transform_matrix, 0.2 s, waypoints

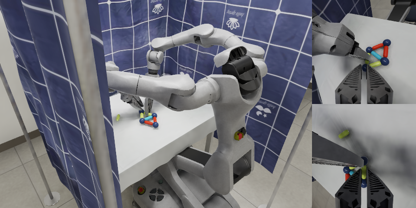R 461 46 27, -14 28 -95, 41 -86 -31, 18. L 493 74 62, -13 -50 -86, -59 73 -34, 18. Camera -465 763 889, 63 -53 -56, -65 -76 0
right matrix: 0.903 0.407 -0.136 0.461 0.429 -0.860 0.276 0.046 -0.004 -0.308 -0.951 0.027; gripper: 0.018
left matrix: -0.797 -0.590 -0.129 0.493 -0.462 0.733 -0.499 0.074 0.389 -0.339 -0.857 0.062; gripper: 0.018

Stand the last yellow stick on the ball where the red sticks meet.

right matrix: 0.903 0.407 -0.136 0.461 0.429 -0.860 0.277 0.047 -0.005 -0.309 -0.951 0.027; gripper: 0.014
left matrix: -0.856 -0.507 -0.107 0.498 -0.404 0.782 -0.475 0.085 0.324 -0.363 -0.874 0.079; gripper: 0.031
